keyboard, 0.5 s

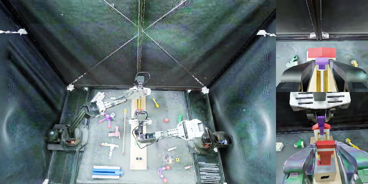R 38 1026 365, 1 26 96, 100 2 -1, 31. L 34 1076 539, 1 86 50, 100 0 -1, 26. Camera 1216, 2 89 45, 100 -2 0

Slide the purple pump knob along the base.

R> a3 w8 x31 L> a1 x26
